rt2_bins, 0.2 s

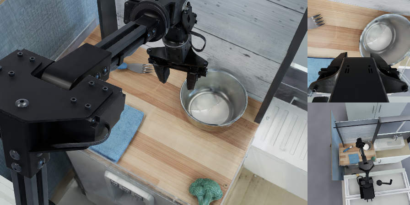R 363 -1 89, 2 -11 -99, 12 -99 11, 39. Camera 14 -139 606, 47 25 -85, 47 -88 0

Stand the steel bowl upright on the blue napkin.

0 135 121 113 128 128 129 62
